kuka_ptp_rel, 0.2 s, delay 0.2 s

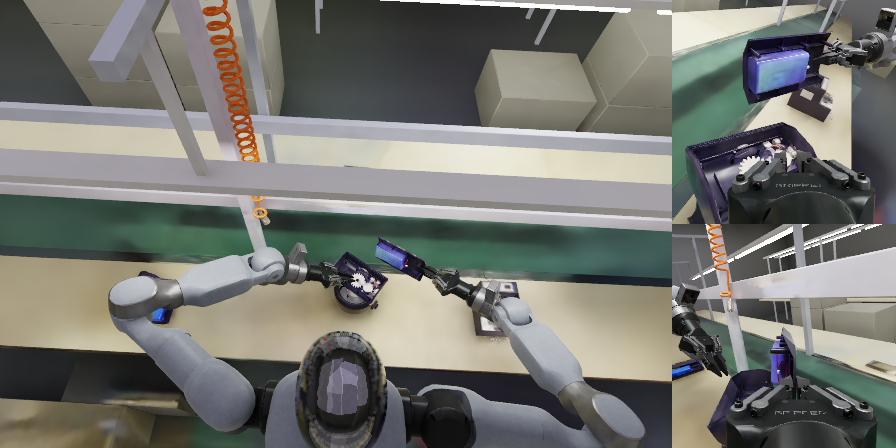R joints -118 2 53 105 79 13 -40, 451 -246 289, 55 81 -19, 80 -58 -14, 5. L joints -17 -32 76 -110 -89 19 19, 420 -35 238, 13 -85 -50, -89 -33 32, 14. Camera -87 14 1412, 52 1 -86, 5 -100 2

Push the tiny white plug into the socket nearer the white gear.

R: PTP_REL {A1 -3.11, A2 -5.18, A3 0.16, A4 -0.14, A5 4.52, A6 2.99, A7 1.83}
R: GRIP(0.0)
L: PTP_REL {A1 5.07, A2 -0.19, A3 -2.36, A4 -3.50, A5 -18.04, A6 -9.56, A7 -7.53}
L: GRIP(12.8)
